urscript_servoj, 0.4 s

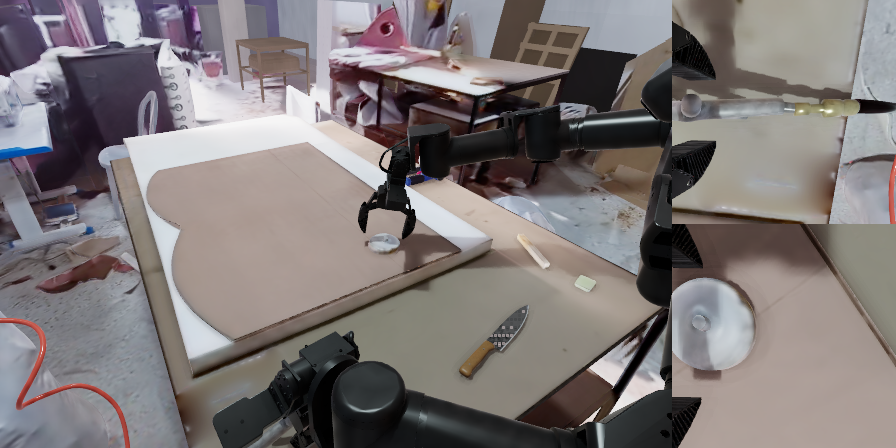R joints -77 -3 83 -44 15 9 74, 595 -1 83, 10 6 -99, 83 54 12, 105. L joints 5 66 13 -77 151 33 62, 422 574 94, 37 -7 -93, 89 -26 38, 55. Camera 129 820 716, 52 -67 -53, -79 -61 0
servoj([-1.3373, -0.0522, 1.4440, -0.7728, 0.2680, 0.1519, 1.2944]) # right
rq_move(0) # right
servoj([0.0944, 1.1458, 0.2313, -1.3455, 2.6439, 0.5687, 1.0901]) # left
rq_move(121) # left

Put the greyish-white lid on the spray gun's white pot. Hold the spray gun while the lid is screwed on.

servoj([-1.3197, -0.0326, 1.4517, -0.7254, 0.2699, 0.1290, 1.2713]) # right
servoj([0.0314, 1.1341, 0.1574, -1.3025, 2.6160, 0.5742, 1.0604]) # left
